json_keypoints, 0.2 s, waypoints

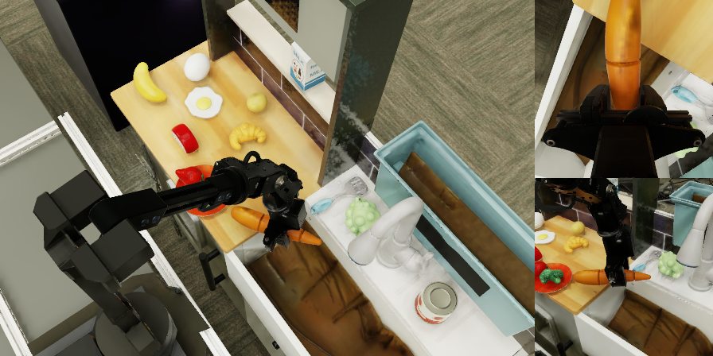R 254 4 202, 9 -15 -99, 87 50 0, 28. Camera 45 -243 993, 27 37 -89, 81 -59 0
{"arm": {"points": [243.4, 21.3, 320.3, 233.0, -7.9, 202.0, 274.3, 15.6, 202.1]}}

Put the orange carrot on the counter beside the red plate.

{"arm": {"points": [256.1, 46.2, 321.4, 247.1, 18.9, 203.1, 281.4, 41.1, 202.5]}}
